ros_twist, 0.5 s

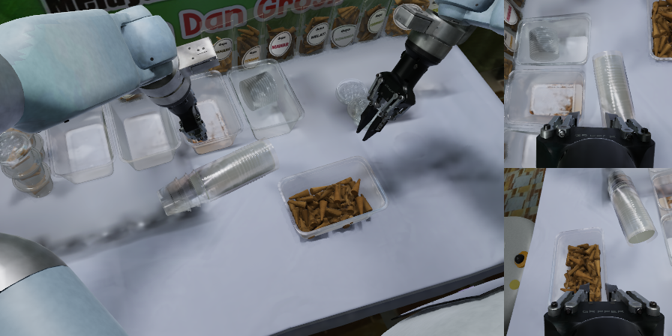R 490 -194 168, -20 53 -82, 97 1 -24, 24. L 592 106 173, 19 -26 -95, -98 -1 -19, 40. Camera 66 188 872, 50 -18 -85, -32 -95 1

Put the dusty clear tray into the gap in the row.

finished: true
